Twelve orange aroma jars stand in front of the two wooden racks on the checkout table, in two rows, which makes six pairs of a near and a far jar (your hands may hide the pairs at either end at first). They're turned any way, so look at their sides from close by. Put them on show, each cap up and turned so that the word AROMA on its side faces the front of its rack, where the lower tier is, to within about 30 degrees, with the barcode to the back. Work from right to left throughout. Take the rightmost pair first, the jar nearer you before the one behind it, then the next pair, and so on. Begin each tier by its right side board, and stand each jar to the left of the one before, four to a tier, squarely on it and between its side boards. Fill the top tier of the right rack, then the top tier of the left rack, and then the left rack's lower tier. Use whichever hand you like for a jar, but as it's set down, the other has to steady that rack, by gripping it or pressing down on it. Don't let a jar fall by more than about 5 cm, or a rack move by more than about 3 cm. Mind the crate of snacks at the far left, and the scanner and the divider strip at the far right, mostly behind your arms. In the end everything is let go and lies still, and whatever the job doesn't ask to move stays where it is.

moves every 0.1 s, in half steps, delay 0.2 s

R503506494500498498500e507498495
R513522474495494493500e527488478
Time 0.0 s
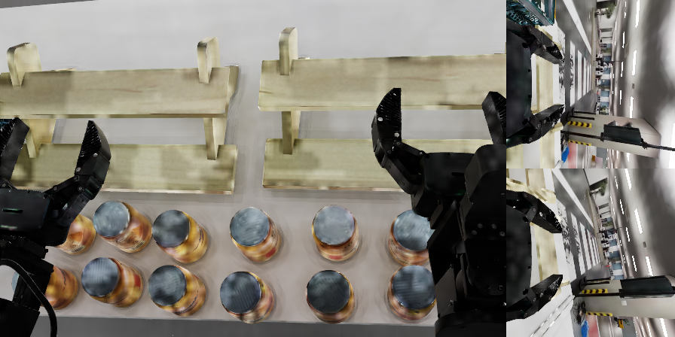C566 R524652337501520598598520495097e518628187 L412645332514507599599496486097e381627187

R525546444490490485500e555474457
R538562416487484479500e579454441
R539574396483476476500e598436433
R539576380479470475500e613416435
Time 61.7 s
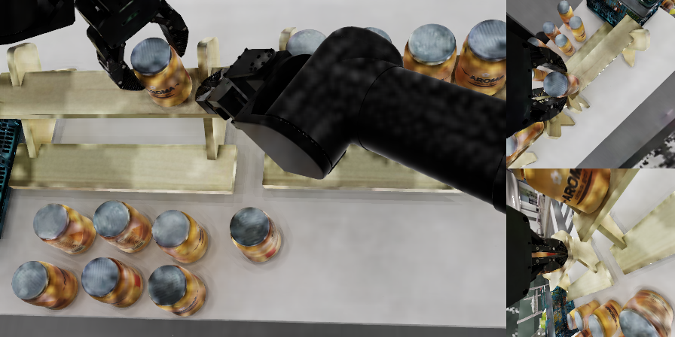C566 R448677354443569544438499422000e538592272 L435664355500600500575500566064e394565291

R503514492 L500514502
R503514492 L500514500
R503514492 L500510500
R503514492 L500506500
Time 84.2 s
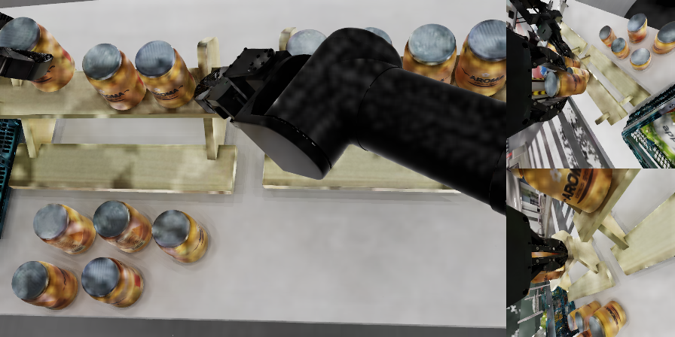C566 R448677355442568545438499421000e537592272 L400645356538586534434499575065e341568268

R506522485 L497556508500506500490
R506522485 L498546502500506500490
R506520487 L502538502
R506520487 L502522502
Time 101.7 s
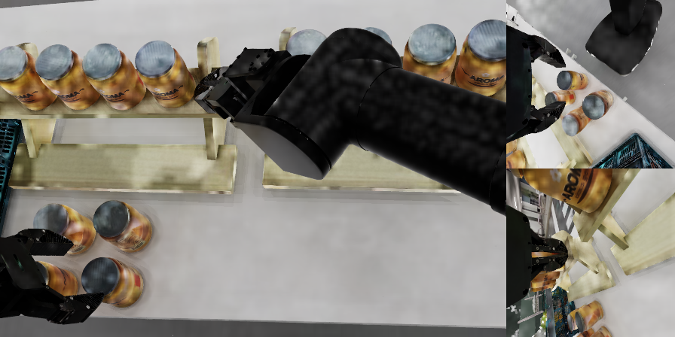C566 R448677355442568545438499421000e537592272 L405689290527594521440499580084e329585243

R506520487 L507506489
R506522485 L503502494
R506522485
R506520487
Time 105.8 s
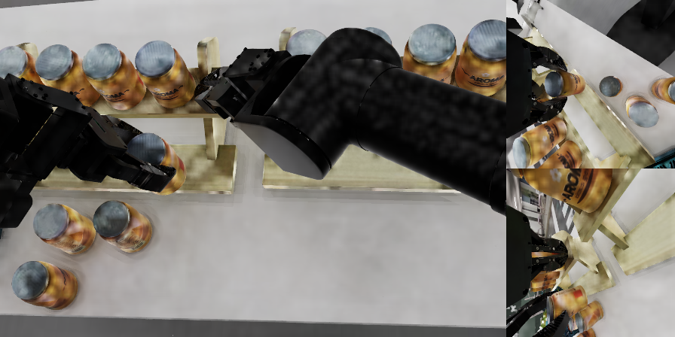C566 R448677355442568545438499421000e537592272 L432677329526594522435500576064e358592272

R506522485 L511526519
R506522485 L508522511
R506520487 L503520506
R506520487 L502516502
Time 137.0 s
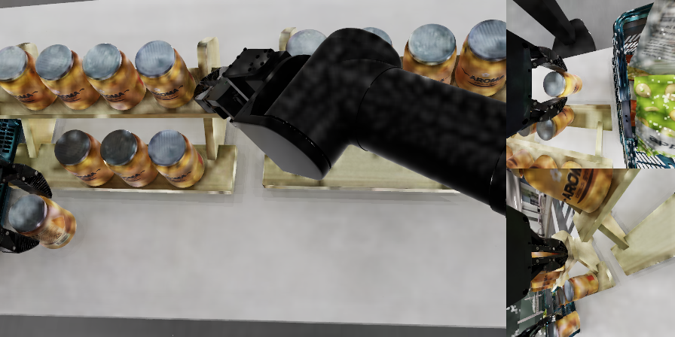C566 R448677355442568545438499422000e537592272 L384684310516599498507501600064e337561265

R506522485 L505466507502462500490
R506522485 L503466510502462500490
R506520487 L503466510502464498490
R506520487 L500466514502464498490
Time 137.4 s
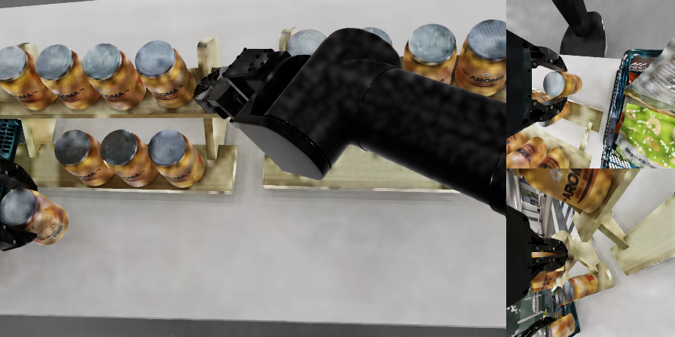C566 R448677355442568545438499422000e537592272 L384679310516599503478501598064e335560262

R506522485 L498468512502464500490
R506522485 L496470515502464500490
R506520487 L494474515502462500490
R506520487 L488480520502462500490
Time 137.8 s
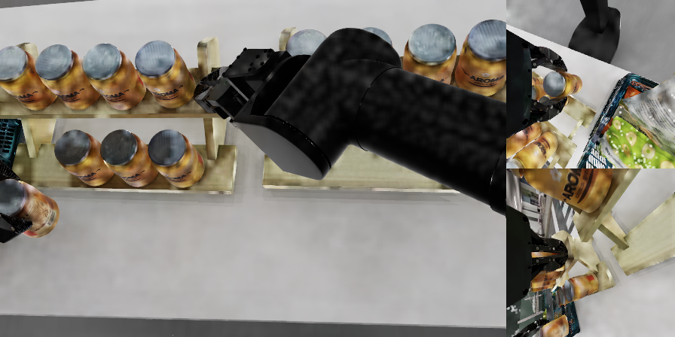C566 R448677355442568545438499422000e537592272 L383674312515599507456500590064e334559261

R506522485 L485484522502462500490
R506522485 L483492522502462500490
R506520487 L481496523502462500490e495518493
R506520487 L481502523502462500490e497520494
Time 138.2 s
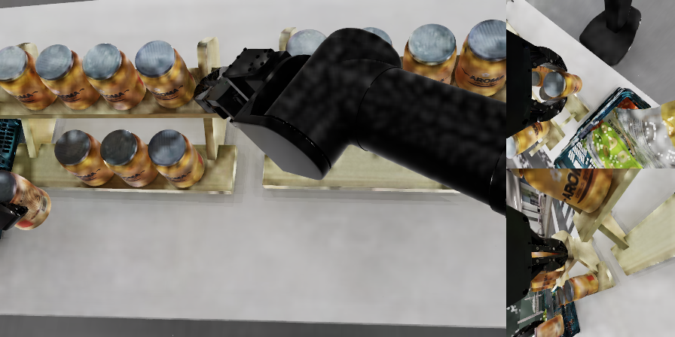C566 R448677355442568545438499422000e537592272 L381670314512599511433500575064e333560260

R506522485 L482506520500460498490
R506522485 L485508522500460498490
R506520487 L483510524502462500490
R506520487 L487510524502462500490
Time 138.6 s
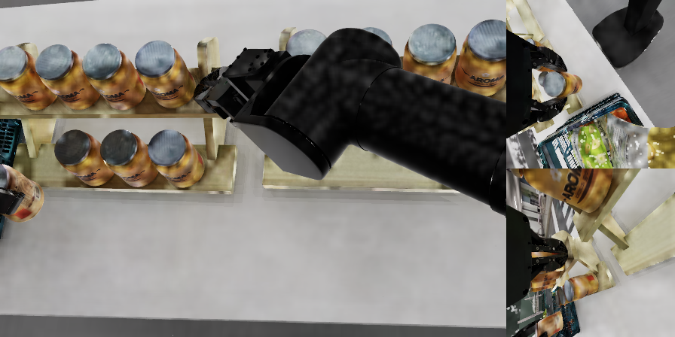C566 R448677355442568545438499422000e537592272 L377671318509599514415500553064e333563259

R506522485 L487510524500462500490
R506522485 L491510527500462500490
R506520487 L494508529502462500490
R506520487 L495510527502462500490
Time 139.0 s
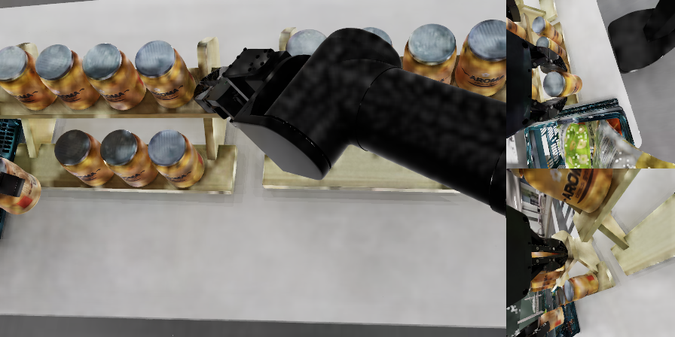C566 R448677355442568545438499422000e537592272 L374674323504599516403500524064e334566260

R506522485 L497510527502462500490
R506522485 L502510528500462500490
R506520487 L506510528500462500490
R506520487 L508510529502462500490e511526507
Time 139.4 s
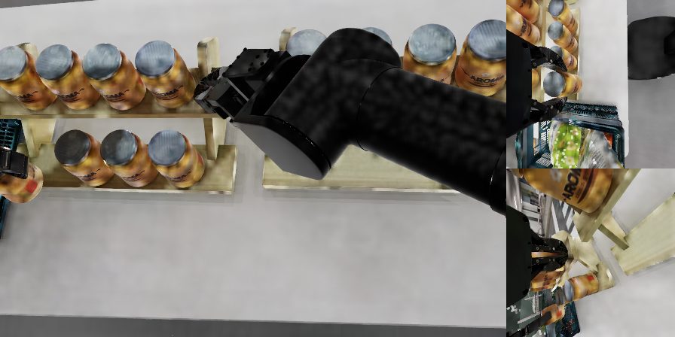C566 R448677355442568545438499422000e537592272 L373676327499599517400499500064e335568261

R506522485 L510510527502462500490e511526507
R506522485 L514512526502460498490
R506520487 L516512528500462498490
R506520487 L512516529500462500490
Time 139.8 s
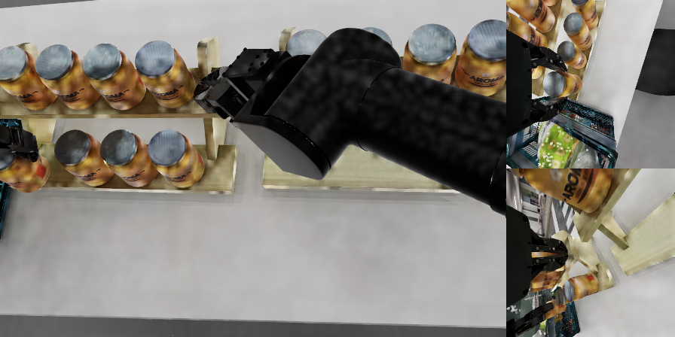C566 R448677355442568545438499422000e537592272 L374678332494598516404499472064e337572263

R506522485 L512520527502462500490
R506522485 L509524519502468500490
R506520487 L508526513500474500490
R506520487 L505516507500484498490
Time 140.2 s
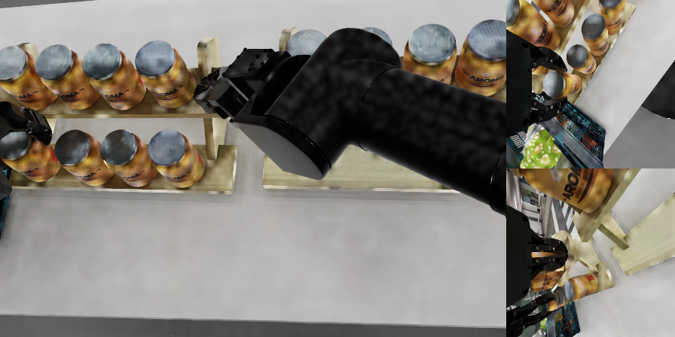C566 R448677355442568545438499422000e537592272 L376682337490598515415499448064e341576266

R506522485 L503512506
R506522485 L499512504
R506520487 L501514504
R506520487 L502514502
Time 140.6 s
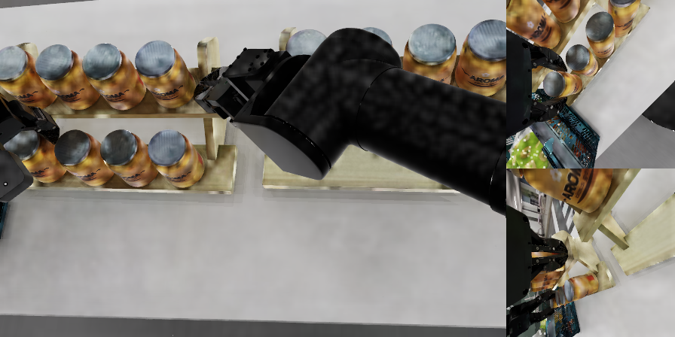C566 R448677355442568545438499422000e537592272 L377686338490599513420500440064e343579267

R506522485 L500514502
R506522485 L500514502
R506520487 L500510502
R506520487 L502504502
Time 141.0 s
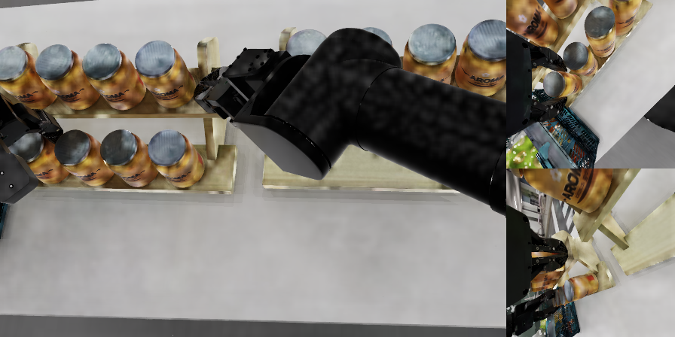C566 R448677355442568545438499422000e537592272 L377689339490599514420500440064e344580268

R506522485 L502504498
R506522485 L500504498
R506520487 L500504498
R506520487 L502504498
R506522485 L502504498
R506522485 L500504498
R506520487 L500504498
R506520487 L502504498500500500514
R506522485 L502504498500500500509
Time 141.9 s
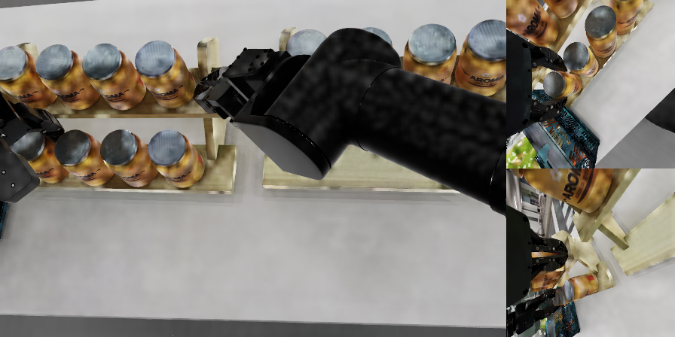C566 R448677355442568545438499422000e537592272 L377689339490599514420500440064e345580268

R506522485 L500504498500500500507
R506520487
R506520487
R506522485
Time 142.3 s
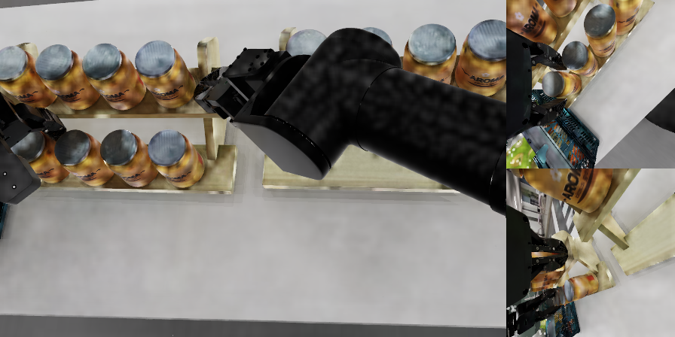C566 R448677355442568545438499422000e537592272 L377689339490599514420500440072e345580268

R506522485
R506520487 L503474496
R506520487 L505446493
R508494485 L510420487
R508466483 L511408478
R518438467 L510408454
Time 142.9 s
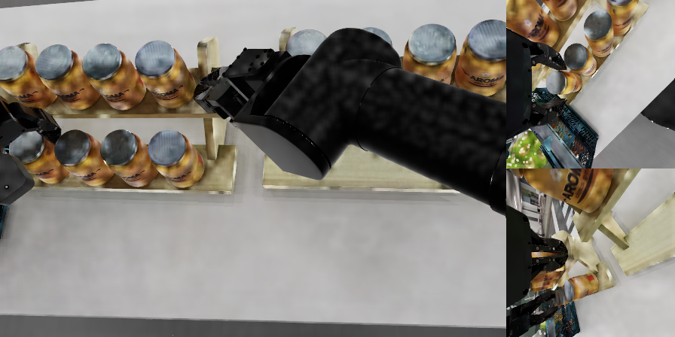C566 R448677354443569544438499421000e539591272 L377682336489599513420499440072e341577265

R525418458 L508410440
R531436446502498500540 L506430437502502498524
R531454444502498500540 L507446443502502498524
R530466440500500500540 L503454443500502500519
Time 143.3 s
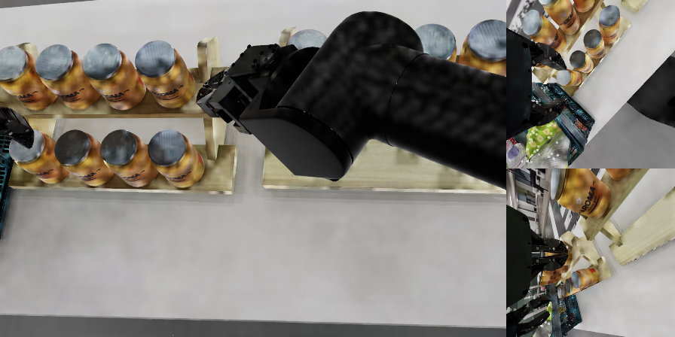C566 R453665346444570544438499422006e548586269 L377666325489599513420500440077e332571256

R519480461500500500540 L502468467500502500508
R519480461500498502540 L502468469
R528478450500500500540 L500460456
R536476439500500500536 L499454444
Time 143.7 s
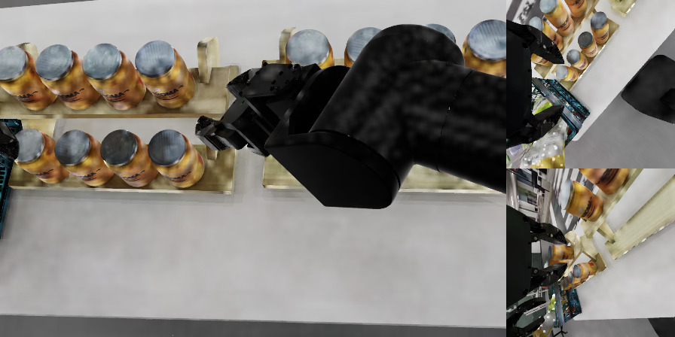C566 R458660337444570544438499421054e557583264 L377660317489599513420499440097e327568249

R519486457498498500523 L502470466
R521486459498500500512 L503486490
R528480450e536492455 L504494501
R533478443e541490446 L502496502
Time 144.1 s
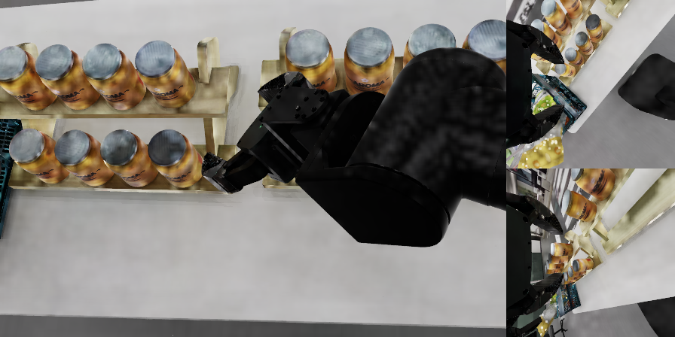C566 R463656328443570544438499421095e564580257 L377654309489599513420499440097e324566242

R521486459 L502496502
R518488467
R518488469
R516488470
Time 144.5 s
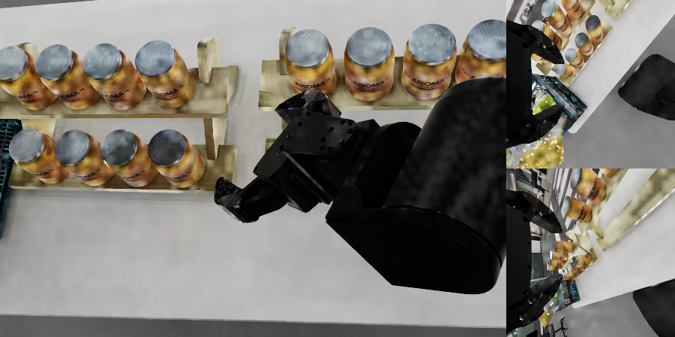C566 R468653319444570544438499421097e570578250 L377654309489599513420499440097e324566242

R513490474
R510492481
R508494485
R506494485
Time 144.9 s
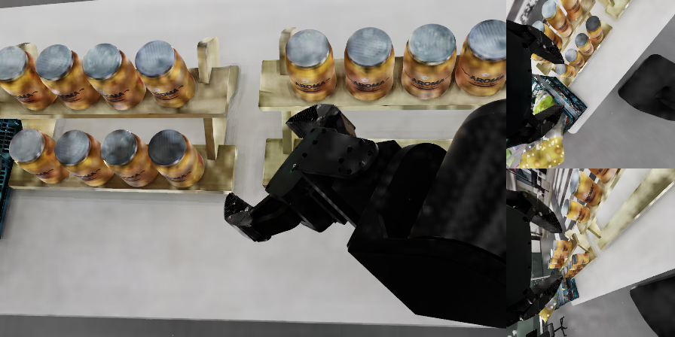C566 R472651313444570543438499421097e574576245 L377653309489599513420499440097e324566242

R506496487
R504496487
R506494487
R503496492
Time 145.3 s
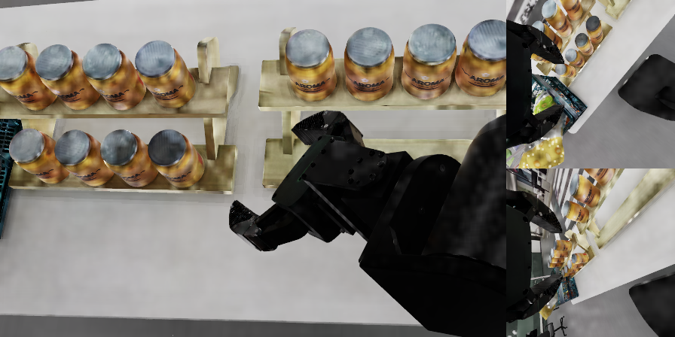C566 R473650311444570543438499421097e575574242 L377653309489599513420499440097e324566242

R499498496
hold
hold
hold
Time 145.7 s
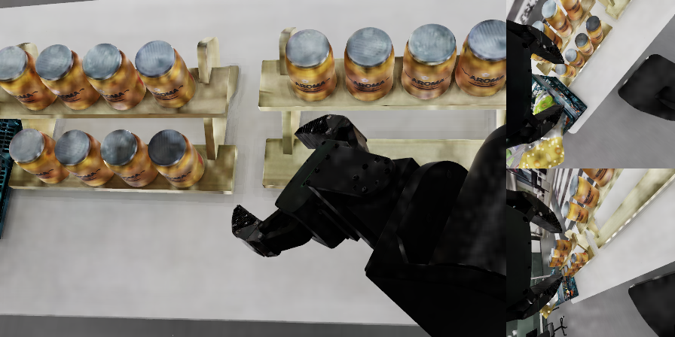C566 R474649310444570543438499421097e576574241 L377653309489599513420499440097e324566242

hold
hold
hold
hold
